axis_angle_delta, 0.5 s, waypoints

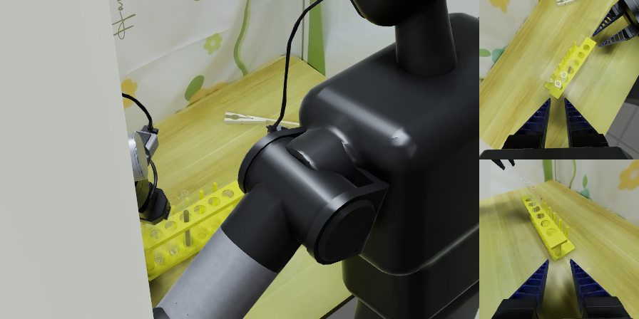R 315 1 73, 43 69 -58, 85 -53 0, 45. L 327 246 172, 28 -40 -87, -83 -55 -1, 31. Camera -439 667 1198, 54 -44 -72, -63 -77 0

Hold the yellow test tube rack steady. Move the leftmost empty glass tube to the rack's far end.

right position: -0.2 1.0 -0.4; rotation: -0.04 0.08 1.00 1.5; gripper: 4.4
left position: 0.0 -0.1 -0.6; rotation: 0.21 0.43 -0.88 1.9; gripper: 3.0
